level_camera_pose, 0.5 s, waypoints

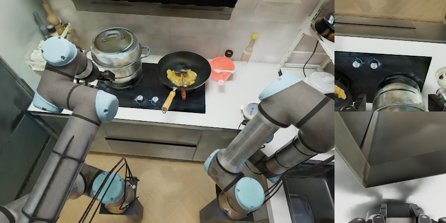R 516 1001 571, 25 75 62, -93 0 38, 36. L -271 607 547, 1 88 47, -100 1 2, 87. Camera 1031, 1 84 55, 100 -1 0
R629750393525575562407500538036 L432652387501588547400501502087

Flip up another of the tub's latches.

R624750394530588538422500562000
